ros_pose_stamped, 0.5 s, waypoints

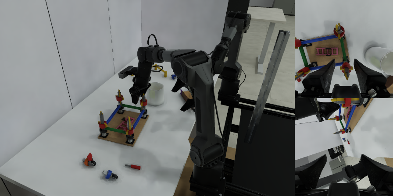R 153 111 153, 40 84 -37, -34 -24 -91, 99. L 341 104 108, 20 0 -98, -7 -100 -1, 55. Camera -31 842 643, 34 -77 -55, -91 -41 0
right_pose: {position: {x: 0.1528, y: 0.1113, z: 0.1532}, orientation: {x: -0.783, y: 0.265, z: -0.065, w: 0.558}}
right_gripper: {position: 0.0991}
left_pose: {position: {x: 0.3410, y: 0.1035, z: 0.1077}, orientation: {x: -0.994, y: 0.037, z: -0.102, w: 0.001}}
left_gripper: {position: 0.0548}

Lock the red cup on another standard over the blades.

right_pose: {position: {x: 0.1530, y: 0.1114, z: 0.1530}, orientation: {x: -0.783, y: 0.265, z: -0.065, w: 0.559}}
right_gripper: {position: 0.0998}
left_pose: {position: {x: 0.3222, y: 0.0993, z: 0.0969}, orientation: {x: -0.993, y: 0.035, z: -0.108, w: -0.001}}
left_gripper: {position: 0.0563}
